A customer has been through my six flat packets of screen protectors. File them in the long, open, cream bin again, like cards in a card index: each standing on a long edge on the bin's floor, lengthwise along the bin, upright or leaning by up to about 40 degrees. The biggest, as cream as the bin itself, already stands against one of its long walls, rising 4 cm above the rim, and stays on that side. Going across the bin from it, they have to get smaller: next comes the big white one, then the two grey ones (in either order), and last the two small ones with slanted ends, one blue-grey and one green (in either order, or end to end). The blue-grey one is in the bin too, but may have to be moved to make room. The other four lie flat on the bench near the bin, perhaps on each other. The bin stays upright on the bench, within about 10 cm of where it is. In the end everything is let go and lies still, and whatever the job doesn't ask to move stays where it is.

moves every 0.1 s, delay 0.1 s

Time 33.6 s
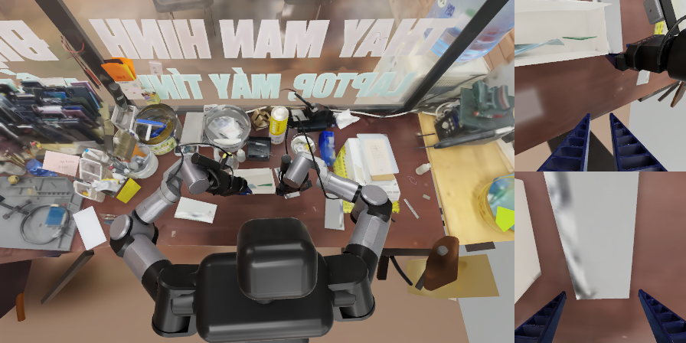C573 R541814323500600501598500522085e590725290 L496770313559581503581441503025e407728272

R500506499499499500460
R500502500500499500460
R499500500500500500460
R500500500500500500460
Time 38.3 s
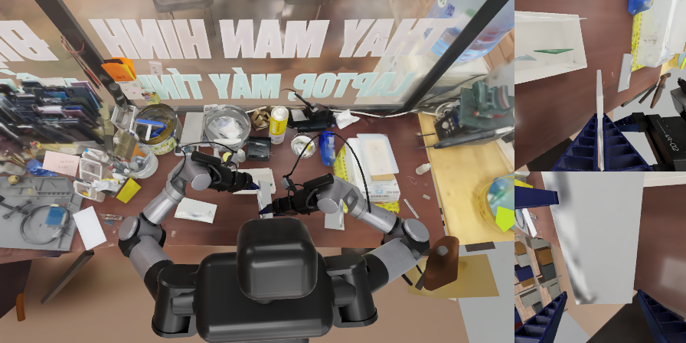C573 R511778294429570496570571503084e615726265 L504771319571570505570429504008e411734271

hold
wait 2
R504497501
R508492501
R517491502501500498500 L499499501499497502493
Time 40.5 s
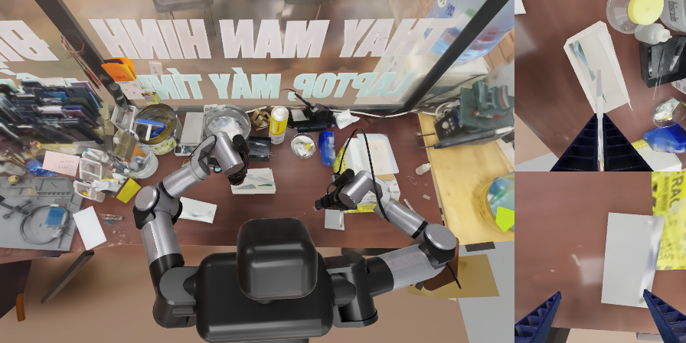C573 R580802303491600501600509496096e624711258 L491769333510599508523490597008e429715292

R522522501499501493500e496516499 L492498509493481506493
R512518500499501496500e496515499 L494499506495486504493
R505515499499501498500 L496499504497491503493e504482505
R503509500 L498499502499496502493e500484503
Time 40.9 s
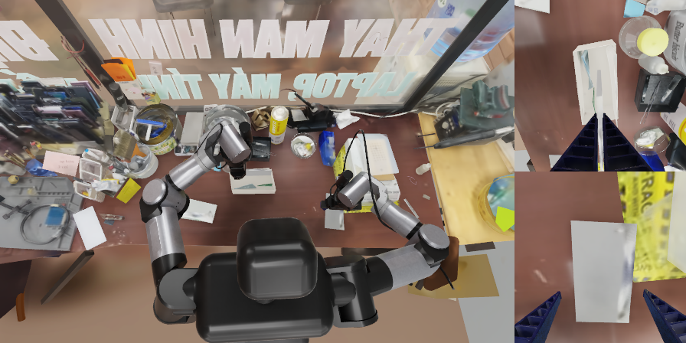C573 R588810303500600501600500494096e623715258 L488768336501600501499499600008e435710295

R500503498 L496499504
L498501501
L499500502
hold
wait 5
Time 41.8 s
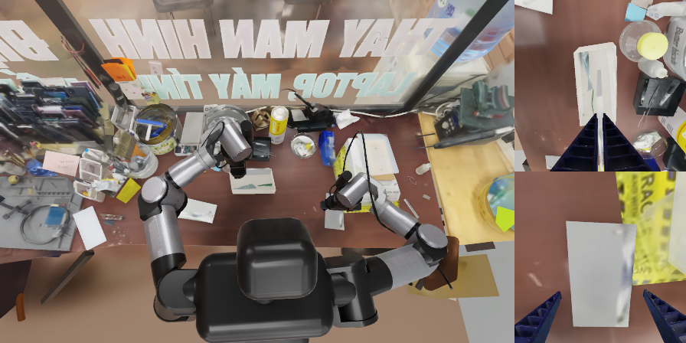C573 R588812303500600500600500494096e622716259 L487768337500600501497499600008e435707296

R499503495 L499508500
R498506489 L499516499
R498508488 L499529497
R499508492 L500536497e498509497
R499508496 L500539496e499509497
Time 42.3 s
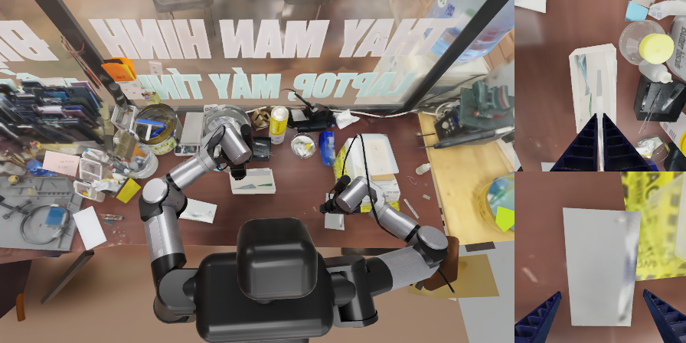C573 R587814300501600500600499494096e623717257 L487774337500600502496498600008e435710295

R498508498 L497536498
R499505499500500501460 L499530497
R500502500500500501460 L500525497
R500501500500500500460 L501522497
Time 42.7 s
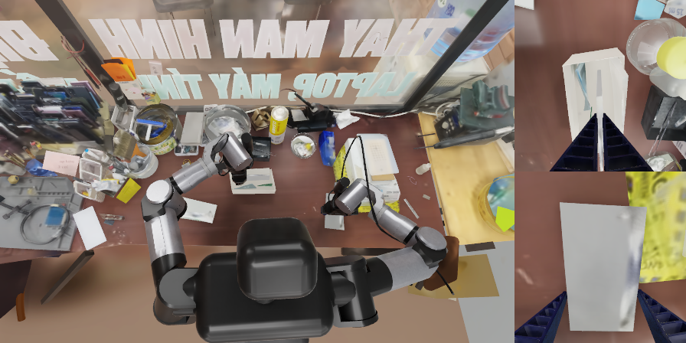C573 R587816299500600500600500495083e622718256 L487788337500600501496499600008e435714294

R500500500500500500460 L500522496
R500500500500500500460 L501515492
R500500500500500500460 L501508488
R500496500 L502503487
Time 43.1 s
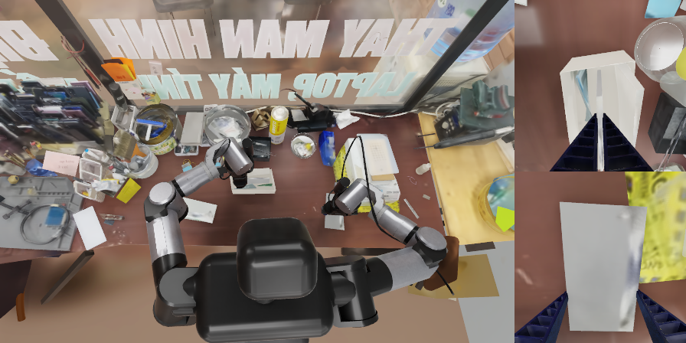C573 R587816299500600500600500494079e623718256 L488796335500600501496499600008e435718293

R500492500 L501502487
R499485502 L502501487
R497481502501500501490 L501501488
R490481504501499503490 L500502492502500500493
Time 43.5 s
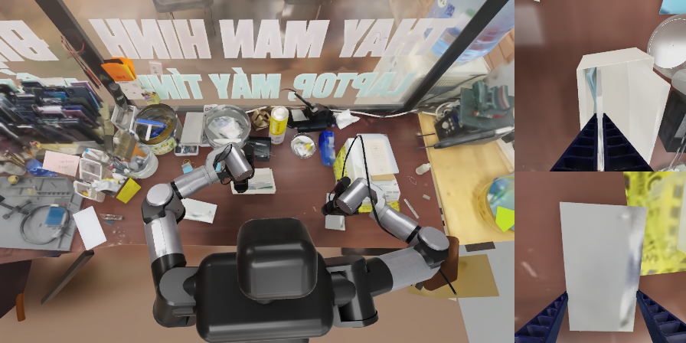C573 R587812298500600500600500494079e623716256 L489796330500600501496499600008e432719292

R485483503500499505490 L499502495505500500493
R475483504501499507490 L500503495508501500493
R469484505501499509490 L500504495511501500493
R462483505501498511490 L500504494509501500493
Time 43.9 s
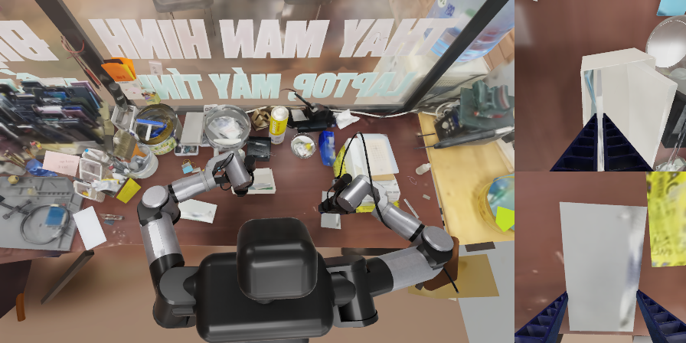C573 R579806299491600500600508495079e624714257 L488797329500599512496488599008e429720290

R459482506501498512490 L501503494506501500493
R458481505501498512490e495512503 L501501497503500500514
R459482505501498512490e494514503 L500501497500500500506e500506497
R458482504500498512490 Le500505498
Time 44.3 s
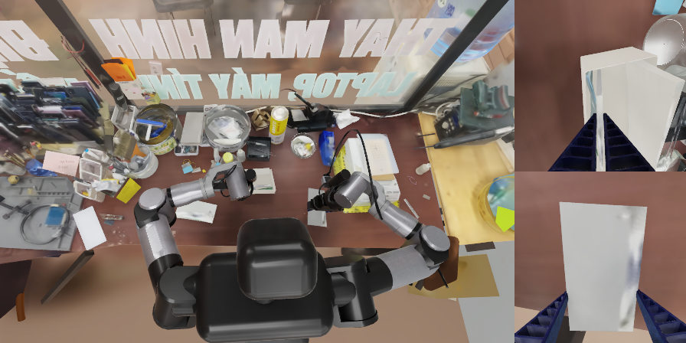C573 R562799300475597500597525498079e622716259 L488797328499598520496480598013e426721289

R459481505500499512490 L501501498
R459481506501499512490 L501494497
R459481505501498512490 L500487496
R459481504501498512490 L500478499
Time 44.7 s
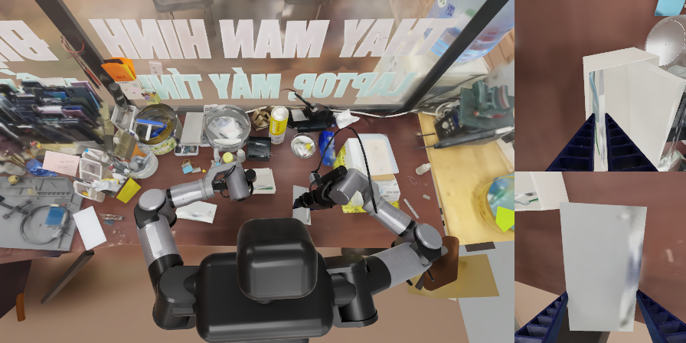C573 R548792302460592499592540499079e620720261 L488797327499598519496481598014e426722288

R459481505501499512490 L500473500
R459481505500499512490e485519508 L502473500502505499500
R459481505500499512490e484520508 L503475500503509498500
R461482504500499511490 L504482498504517496511
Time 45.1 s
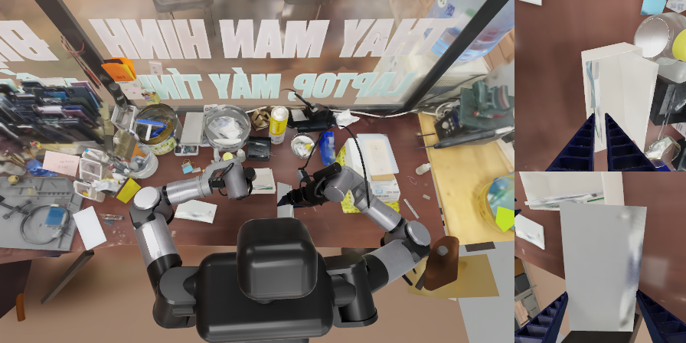C573 R528784303443582498582557502079e615727264 L489786326501598520501480598014e423717289

R464483504501499510490 L506487497506523495511
R470486503500499509490 L507490494507525494506
R475489502500499508490 L508489493507527493500
R482492502500499505490 L507488493507527492500e477504483
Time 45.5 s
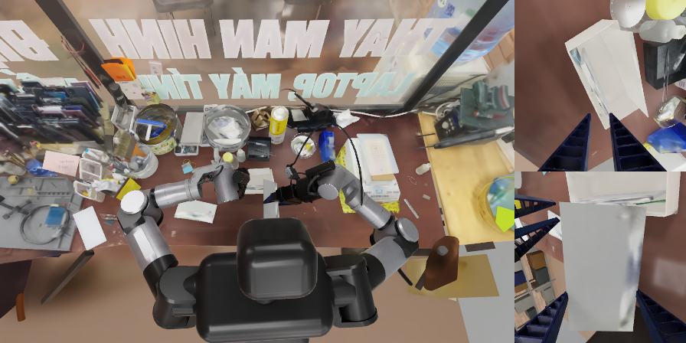C573 R514778304432574497573568503079e609732267 L492780325517595526533470590024e416714286

R488494501500499503490 L507488494508526492500e479505482
R494497501 L507489494508525492500
R498499500 L507489495508525492500
L507489495508525491500
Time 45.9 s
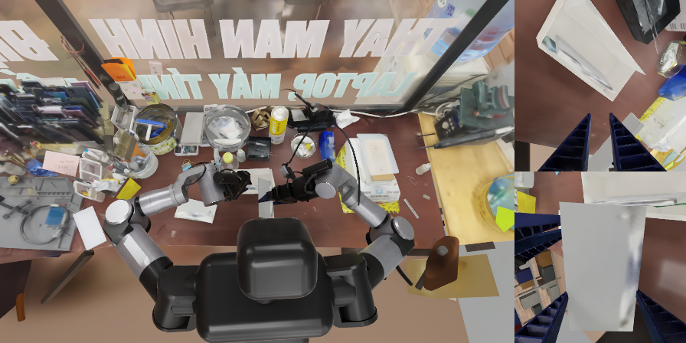C573 R510776305430571497571570504079e607734268 L496775322539588525561454565024e407714279

L506489496508525491500
L505489497508525491500
L505489497508524491500
L504490498507521491500e500513494
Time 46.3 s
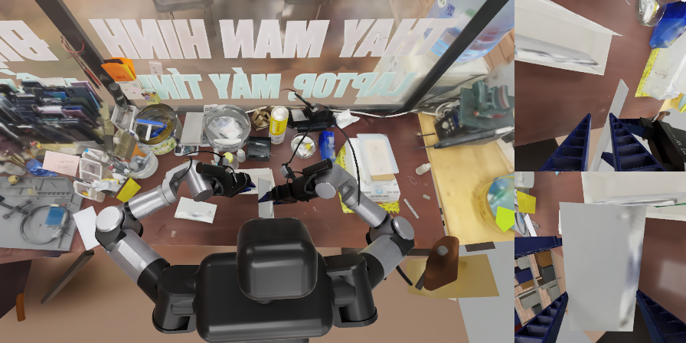C573 R510776305430571497571570504079e607734268 L499770319559579515573439530024e402714275

L504491498506519492500e503516496
L503494498504513494500
L501496500503509496500
L500499500501505498500
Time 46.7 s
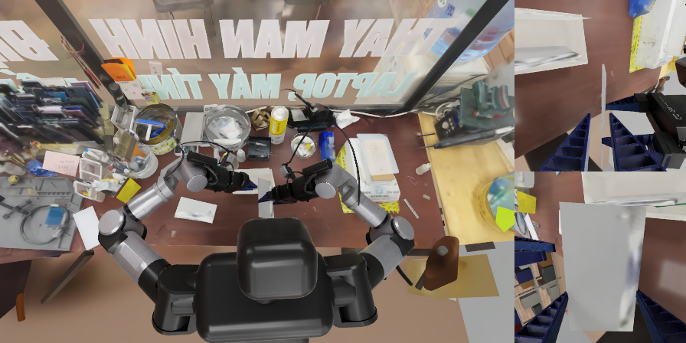C573 R510776305430571496571571504079e607734268 L501767318570571505571430506024e403718274

hold
hold
hold
hold
hold
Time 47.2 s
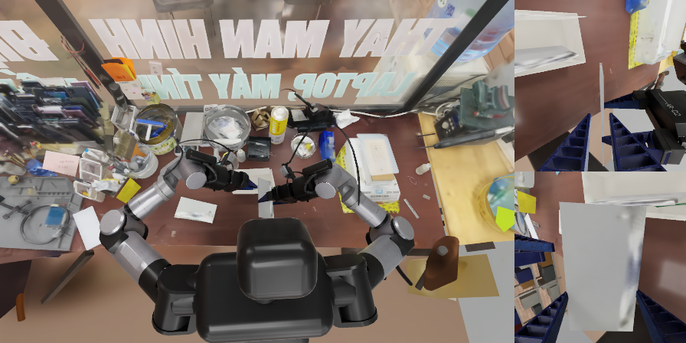C573 R510776305430571496571571504079e607734268 L501766318571571504570429504024e403719274

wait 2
L505504502
L511508504
L512509503
L510508502
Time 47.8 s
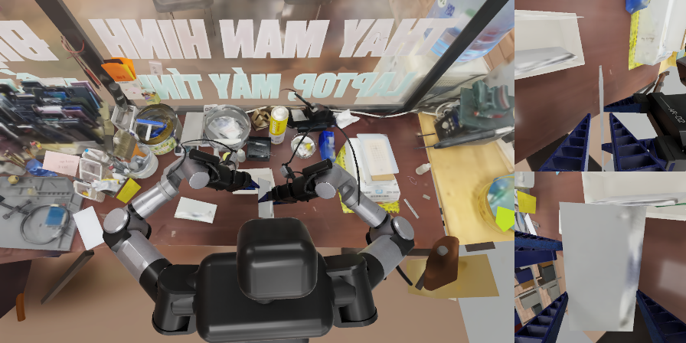C573 R510776305430571496571571504079e607734268 L503768318571570503570429504024e405720275

L505505501501499500476
L501502501501500500476
L499501500500500500490
L499501500500500500493
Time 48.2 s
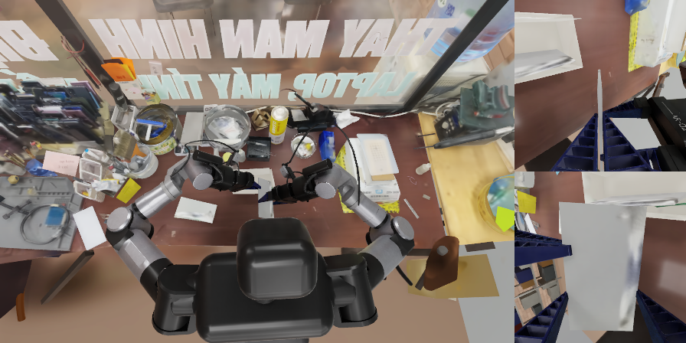C573 R510776305429571496571571504079e607734268 L506770319571570504570429504008e407721276

L499501500500500500493
L500501500500500500493
R500500500500500500519
R500500500500500500519
R500500500500500500516
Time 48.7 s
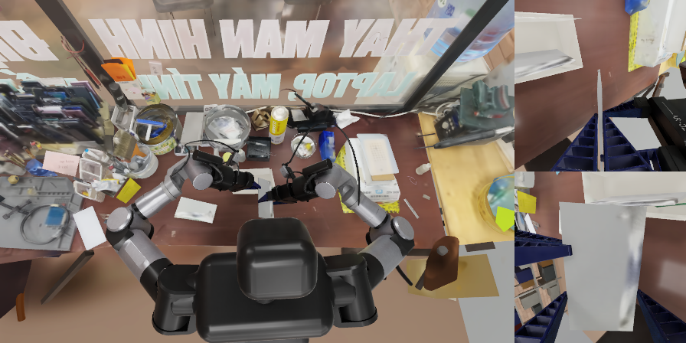C573 R510776305429571496571571504088e607734268 L506770319571570504570429504008e407721276

hold
hold
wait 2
R505495500
R510489501
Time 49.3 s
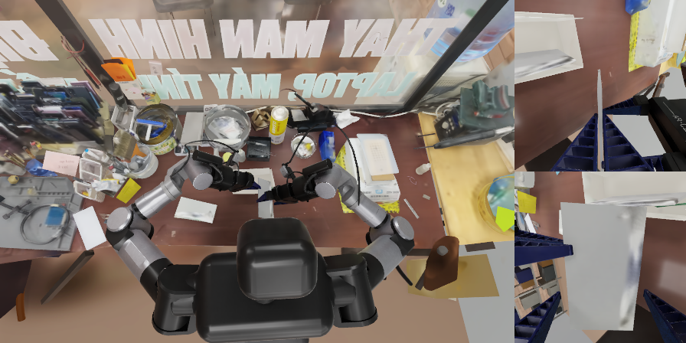C573 R510775305429571496570571504097e608733268 L506770319571570504570429504008e406721276

R524487502500500498500 L498499501499496502493
R533487501500500497500 L497499501497493504493
R546492502501501494460 L495497502495487506493
R556497501501501491460 L492496504494481508493
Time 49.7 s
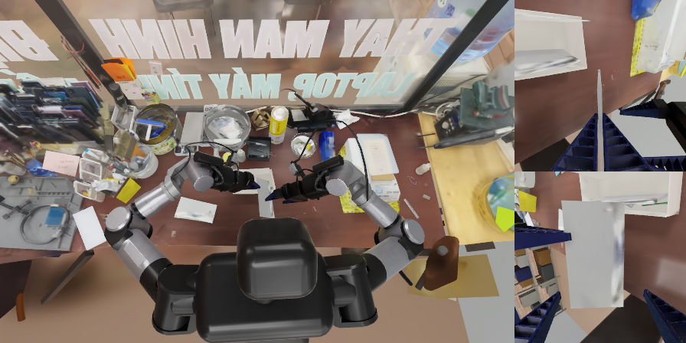C573 R521770305431573496572569504090e613727266 L505771320568573508572432514008e406720276

R560498501501501490460 L491495504493478510493
R560498501501500490460e518479482 L490496504491476511493
R555498501500500491472e513484484 L490496504491476510493
R548498501500501493488 L490496504492475510493e511495512
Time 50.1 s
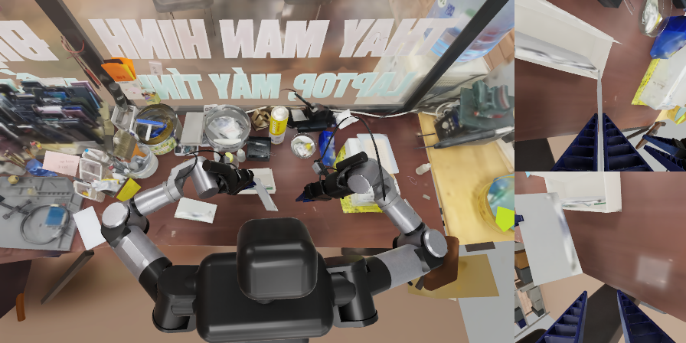C573 R545769305442581497581558506031e622718259 L500770322551584519570447548008e406714279

R535499501500501494500 L490496504492475510493e515498514
R524499500500501496500 L491495505492475509493
R512499500 L490495506492474508493
R505501500 L490497506492473508493
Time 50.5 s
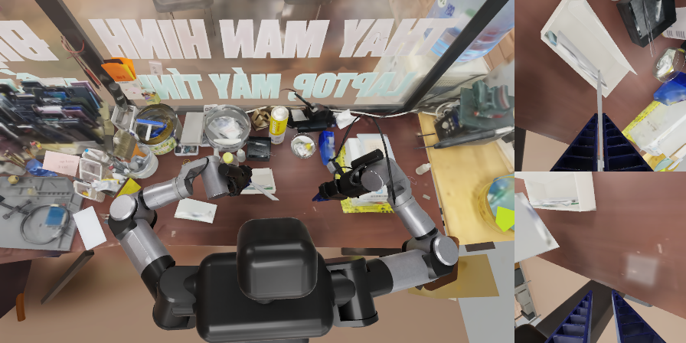C573 R557768305447585498585553505024e625713255 L495769324529593523550465579008e413712285

L489498506492473509493
L489498506492474508493
L490498506492475507493
L491498505493477507493
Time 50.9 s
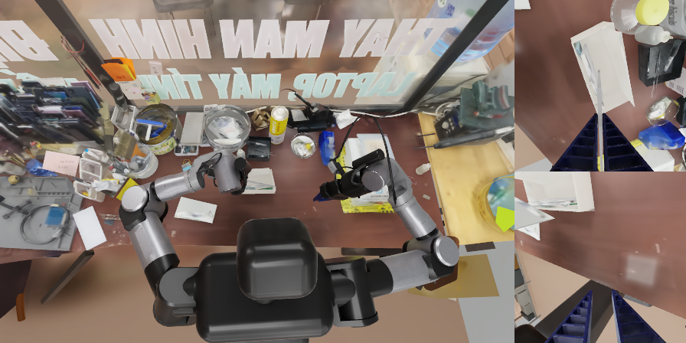C573 R558768305447585498585553505024e625713255 L491768326509598519517480596008e421709290

L494498503496484505493
L496499502497490503493
L498500500498495501493e501488503
Le498488501
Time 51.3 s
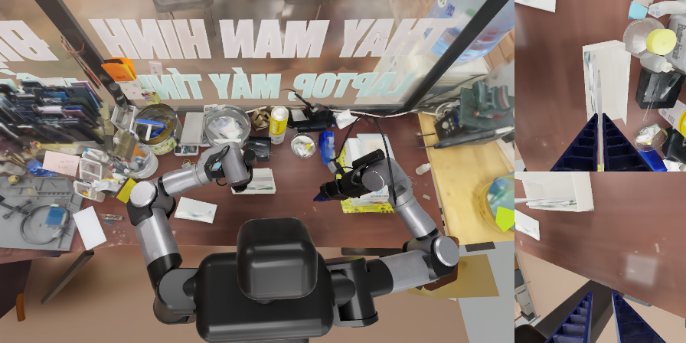C573 R558768305447585498585553505024e625713255 L489768327500599513497487599008e426707293

L498499501
hold
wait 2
L499506501
L499513501
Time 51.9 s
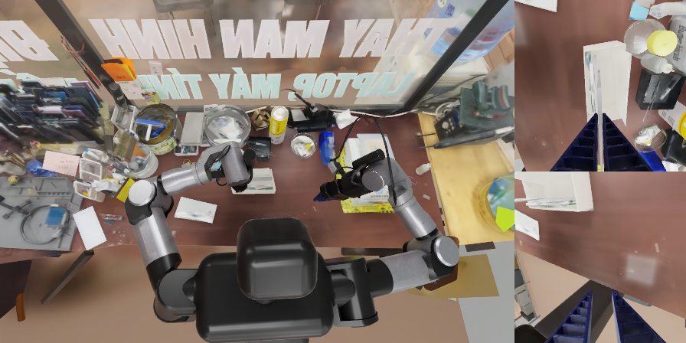C573 R558768305447585498585553505024e625713255 L488768328500599514497486599008e426706293

L498526502
L499533503
L499536503e502513498
L499536503e503513498
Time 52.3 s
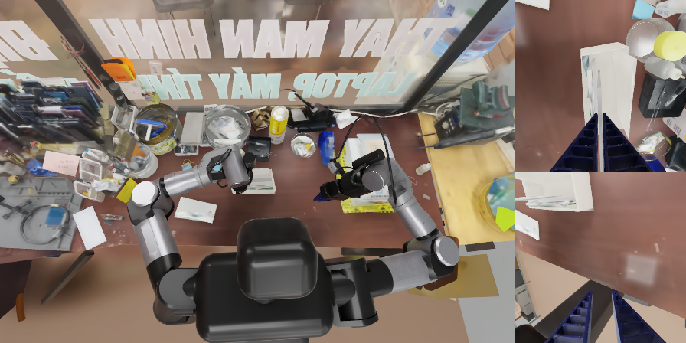C573 R558768305447585498585553505024e625713255 L488779329500599514497486599008e426710292

L498530503
L498525501
L499522502
L499522501
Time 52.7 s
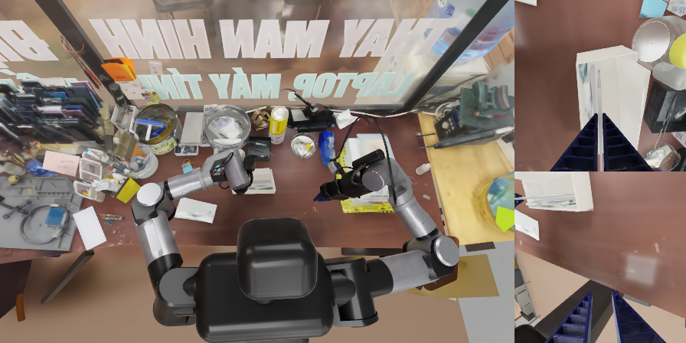C573 R558768305447585498585553505024e625713255 L488790330500599514497486599008e427714292

L499516501
L499512501
L499510501
L499509500
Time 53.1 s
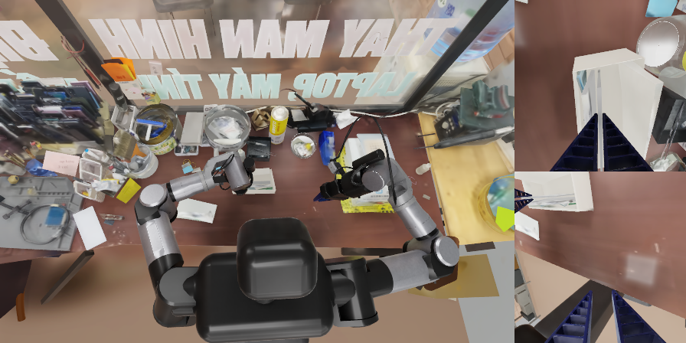C573 R558768305447585498585553505024e625713255 L488795331500599514497486599008e428717291

L500505500500500500514
L500502500500500500506
hold
hold
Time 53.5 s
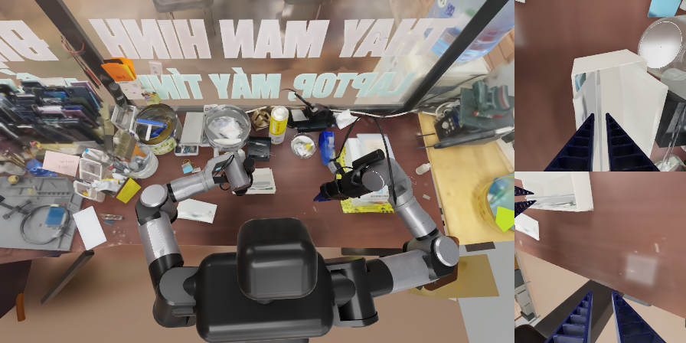C573 R558768305447585498585553505024e625713255 L488797331500599514497486599015e428718291

hold
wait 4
L500495497
L501489495
L501482496
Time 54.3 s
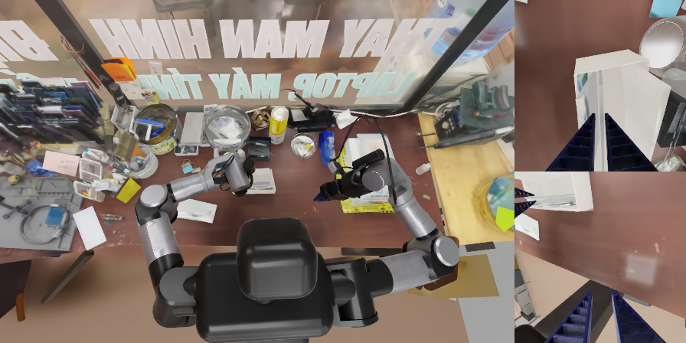C573 R558768305447585498585553505024e625713255 L488797330499599513497487599014e428717291

L501477498e497495501
L499474499e497494501
L498474499
L489483496499501500540
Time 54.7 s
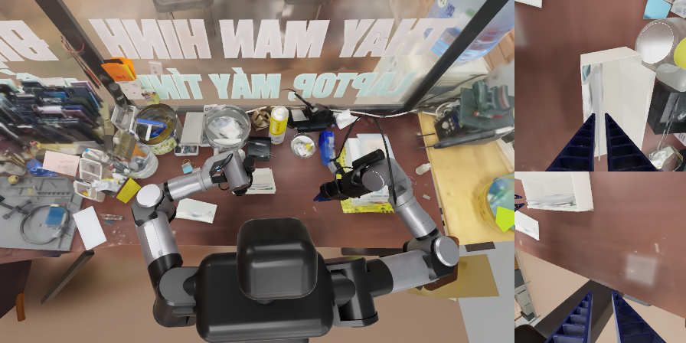C573 R558768305447585498585553505024e625713255 L487788329499599513497487599014e426715291

L481493492499502500540
L467502484498503500540
L459505479497504500540
L452509476496504500540
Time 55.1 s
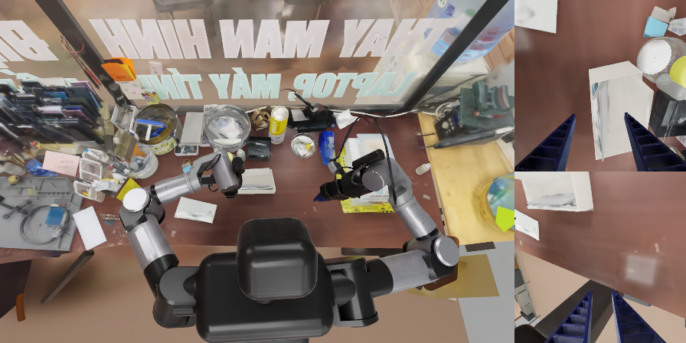C573 R558768305447585498585553505024e625713255 L479785326500599512500488599059e419713288

L450512475496505500528
L448517474496505500513
L451521475496505500500e468502464
L452525475496504501500e474504465
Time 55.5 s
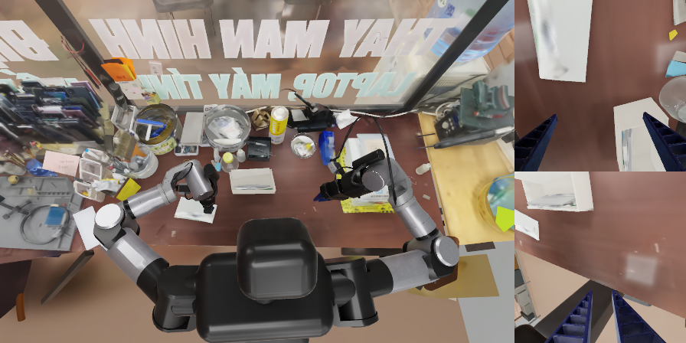C573 R558768305447585498585553505024e625713255 L456792315500600506509494599103e401711274

L453528476496503500500
L462529481497502500500
L471531486498501500500
L485526491
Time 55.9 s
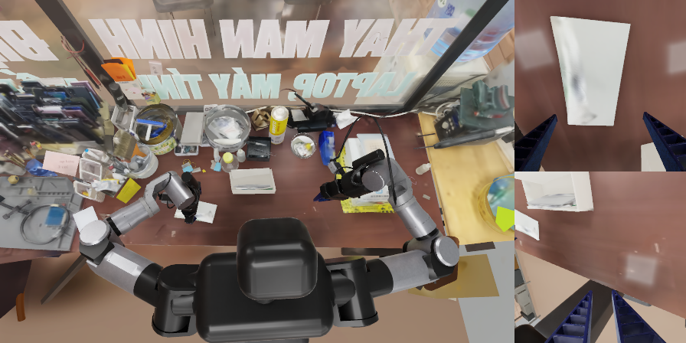C573 R558768305447585498585553505024e625713255 L440802308500600502514498599103e392711263

L492520495
L499510499
L499503499
hold
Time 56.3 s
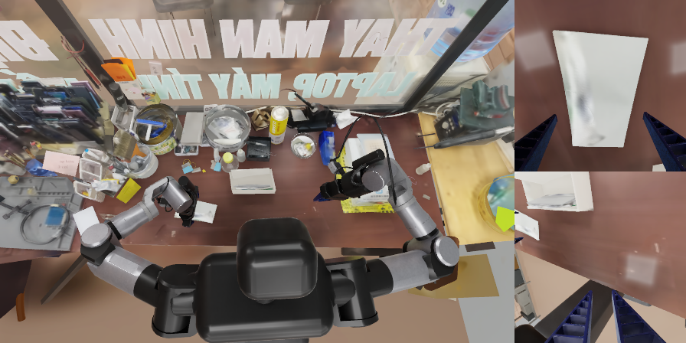C573 R558768305447585498585553505024e625713255 L436810305500600501514499599103e392714261

hold
L500505500
L499510500
L499511498
L499509499
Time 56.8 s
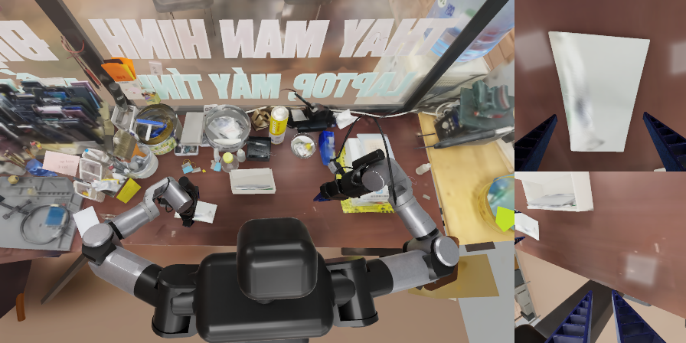C573 R558768305447585498585553505024e625713255 L436813306500600501515499599103e392715261

L500508500
L500507499
L500504499499500501460
L500502499499500501460
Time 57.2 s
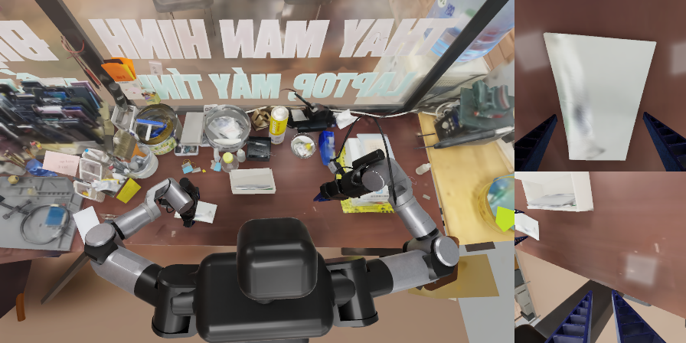C573 R558768305447585498585553505024e625713255 L435816305500600501514499599096e393717261

L500500501500500500460
L500500501500500500460
L500499501500500500460
L500499500
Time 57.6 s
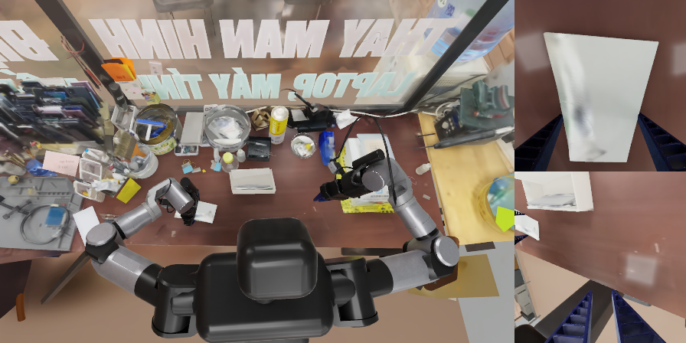C573 R558768305447585498585553505024e625713255 L436816305500600500515500599089e393717261

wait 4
L500492500
L500485500
L504477502502502499490
L508473502503505498490
R495499501 L519470503505512495490
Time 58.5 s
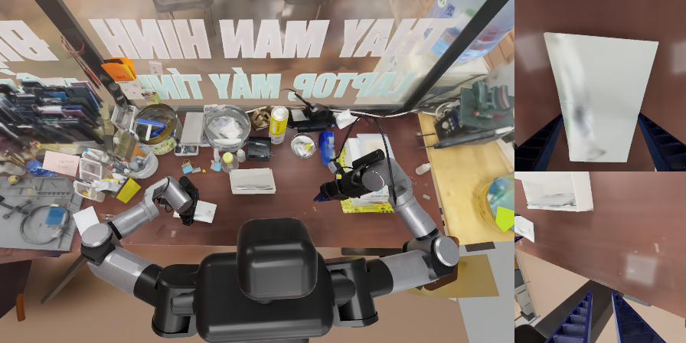C573 R558768305447585498585553505024e625713255 L436810305500600500515500599089e392714261

R490499503500500501500 L528469504507518492490
R479498505500500503500 L535466504509522490490
R472498507500500504500 L538465504510525490490e495492493
R463497510500499505500 L540467504511525489490e497497494
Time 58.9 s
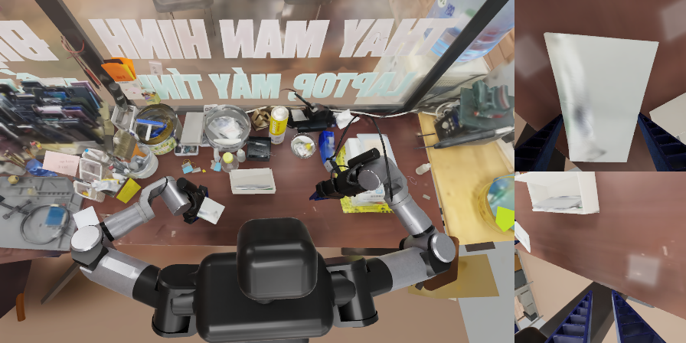C573 R554768306446584498584554504024e624714257 L446798305512599508538488592089e389707259

R457496512500500505500 L540471502510524488490
R453495513500500506500 L538475502510524488490
R452495513500499506500 L538477503511523488490
R452496513499499506500 L538480502510523488490
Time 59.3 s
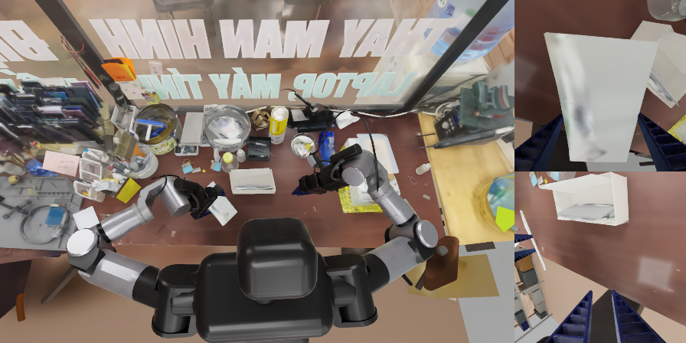C573 R535767312440580497580560504024e616721268 L465784307535592515568464564089e389707258

R452495513500500506500e471519524 L539483501510523487490
R454495512500500506500e470518521 L539486504511522487490
R454495511499499506500 L538489503510522487490
R461497510499500505500 L535493503509520487490e512527507
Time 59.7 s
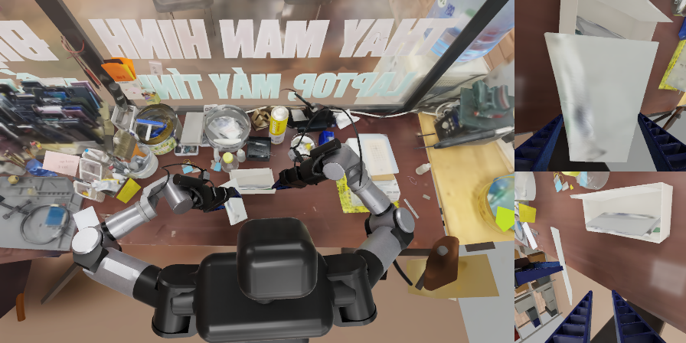C573 R518765316434575497575566504024e606728276 L480778307554583513576445534089e390710259

R468497508500500504500 L530495504508517489490e513528507
R478498506 L521498502505511492490
R484497504500500502500 L514499503503507494490
R492498502 L506501502501503497490
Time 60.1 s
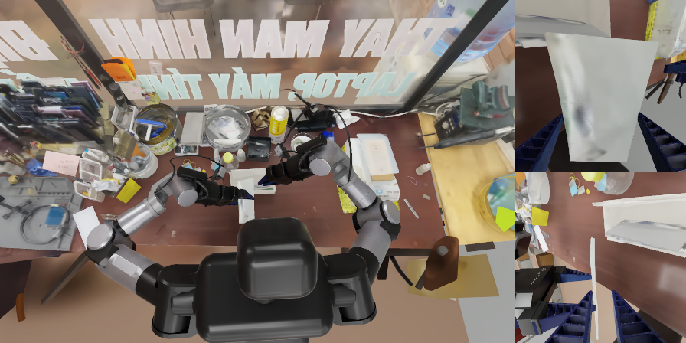C573 R505764320430571497571570504024e597730282 L493775307570572505571430506089e395720262

R497499500
hold
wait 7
R494506500
R489512499500499499500
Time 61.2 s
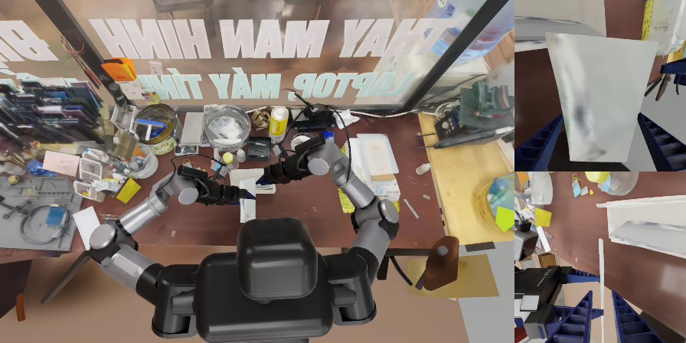C573 R503764321429571497571571504024e596731283 L494775307571570504570429505089e396721263

R489513498
R491510499
R496506500500500500476
R499502500500500500476
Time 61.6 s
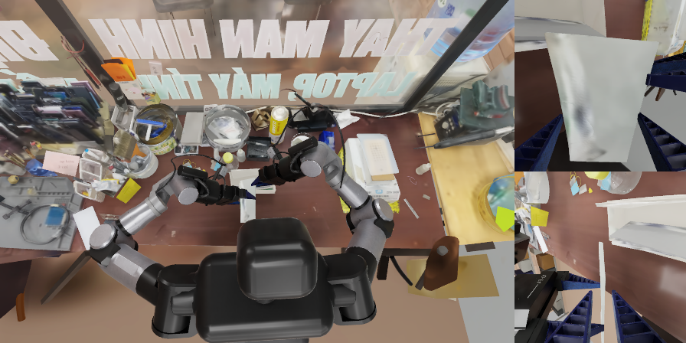C573 R499769320430571496571570504018e593733284 L494775307571570504570429505089e396721263

R500501500500500500489
R500500500500500500493
R500500500500500500493
R500501500500500500493
L500500499500500500516
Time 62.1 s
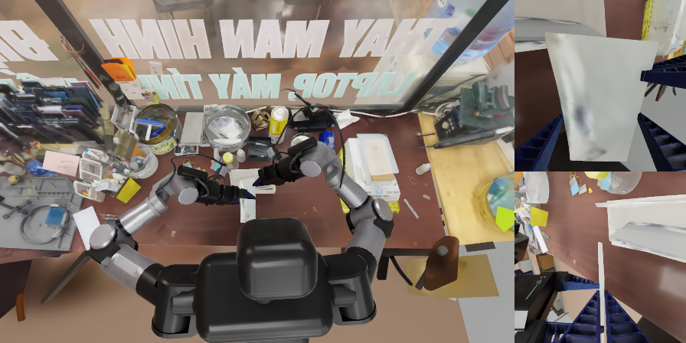C573 R499769320430571496571570504007e593733284 L494775307571570504570429505089e396721263

L500500499500500500516
L500500500500500500513
hold
hold
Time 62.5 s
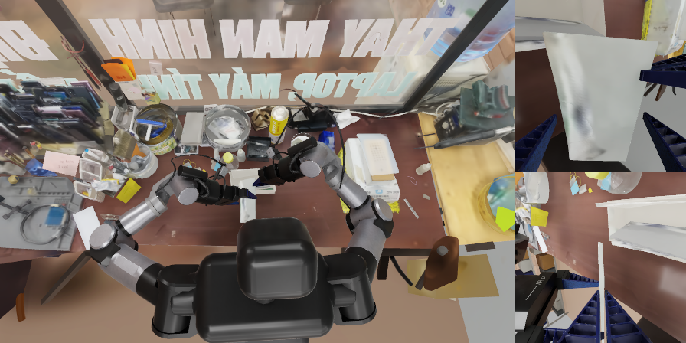C573 R499769320430571496571570504008e593733283 L494775307571570504570429505103e396721263

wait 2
L495494499
L489489499
R501499501499503498493 L478487498500501502500
R502498503497506497493 L469487496500501503500
